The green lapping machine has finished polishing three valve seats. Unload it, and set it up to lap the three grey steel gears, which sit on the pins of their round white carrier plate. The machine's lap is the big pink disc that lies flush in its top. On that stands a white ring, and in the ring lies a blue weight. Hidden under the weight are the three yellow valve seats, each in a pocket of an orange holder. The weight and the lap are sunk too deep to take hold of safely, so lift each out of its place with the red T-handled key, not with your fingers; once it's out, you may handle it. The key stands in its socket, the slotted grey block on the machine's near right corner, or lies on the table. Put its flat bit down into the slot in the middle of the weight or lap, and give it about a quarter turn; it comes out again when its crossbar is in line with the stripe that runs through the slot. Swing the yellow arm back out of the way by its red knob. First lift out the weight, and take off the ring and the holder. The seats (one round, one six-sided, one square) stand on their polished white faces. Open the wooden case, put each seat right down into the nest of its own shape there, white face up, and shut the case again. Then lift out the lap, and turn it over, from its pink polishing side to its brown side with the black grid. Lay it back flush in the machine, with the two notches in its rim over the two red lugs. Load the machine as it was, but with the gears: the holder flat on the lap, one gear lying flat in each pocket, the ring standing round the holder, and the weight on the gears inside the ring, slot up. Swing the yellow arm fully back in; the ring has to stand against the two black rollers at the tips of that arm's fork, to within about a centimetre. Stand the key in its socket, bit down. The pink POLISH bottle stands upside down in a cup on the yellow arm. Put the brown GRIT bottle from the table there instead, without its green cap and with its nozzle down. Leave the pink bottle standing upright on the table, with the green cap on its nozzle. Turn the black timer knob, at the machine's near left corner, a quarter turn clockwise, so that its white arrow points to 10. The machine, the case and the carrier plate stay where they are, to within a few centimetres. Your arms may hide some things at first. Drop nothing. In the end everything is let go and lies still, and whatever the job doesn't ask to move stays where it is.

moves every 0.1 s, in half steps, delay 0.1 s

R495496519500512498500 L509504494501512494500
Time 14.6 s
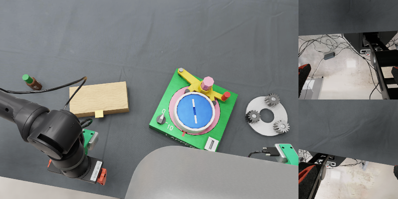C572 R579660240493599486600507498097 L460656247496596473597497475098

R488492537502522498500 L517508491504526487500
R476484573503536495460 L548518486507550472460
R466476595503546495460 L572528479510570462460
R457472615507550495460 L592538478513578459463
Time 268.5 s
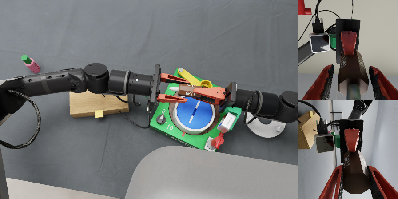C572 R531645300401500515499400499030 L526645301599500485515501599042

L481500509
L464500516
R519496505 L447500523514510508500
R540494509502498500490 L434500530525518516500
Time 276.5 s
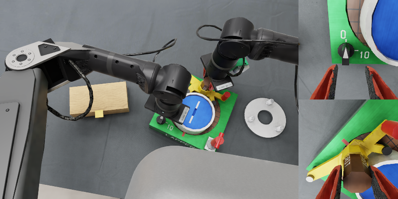C572 R545666314500600500532500405045 L512671290501600499590498455033

L493506507
L495504507
L497502507
R504484501 L497502505
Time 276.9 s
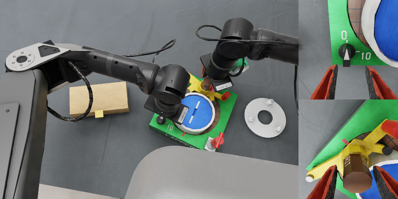C572 R545666314500600500532500405046 L512671290501600499590499456033

R507468503 L497502505
R514450498500496500500 L497500505
R519434495502492500500 L497500505
R553446477502476500500
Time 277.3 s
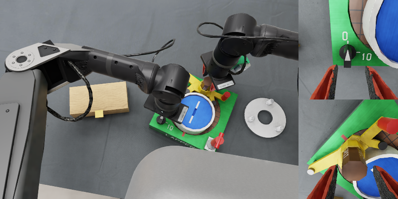C572 R545660313500600499535499406046 L511671291501600499590499456033

R581460462502462500500
R612478444502460500500
R626488433502460498500
R632498428500462498500
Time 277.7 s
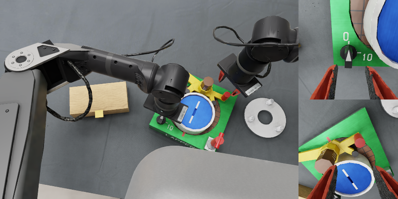C572 R560654302499600500564501423046 L511671291501600500590499456033

R632504428500462498500
R623506436500464500500
R614506442500464500500
R577506462500474500500
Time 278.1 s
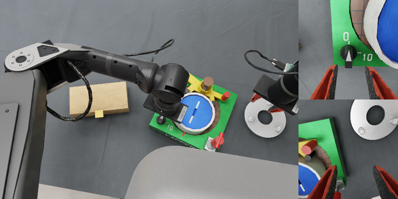C572 R584655289500600500586500450046 L511671291501600500590499456033

R543504478500482500500
R517502491500490500500
R505500495
R504500497
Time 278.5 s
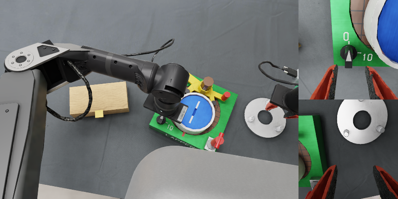C572 R587655288500600500589500455046 L511671291501600500590499456033

hold
hold
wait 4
L496516499
L491532497
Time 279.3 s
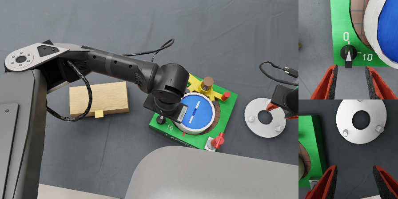C572 R588655288500600500589500455046 L511671292501600500590499456033

L493542495
L495546495
L502534498
L503524495
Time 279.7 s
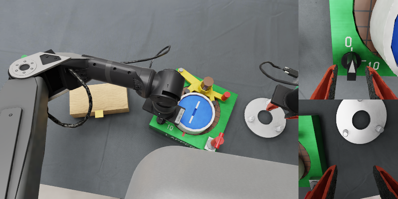C572 R588655288500600500589500455046 L510679291501600500590499456033

L504510497500500502474
L504504497500500502474
L504500497500500500487
hold
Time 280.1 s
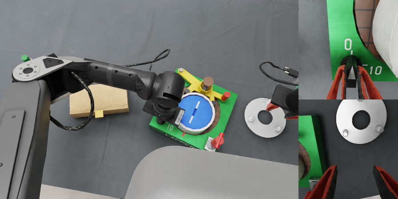C572 R588655288500600500589500455046 L511681291501600500590499456012

hold
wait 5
L500500500500516500490
L500500500500530500490
L502500500500556500490
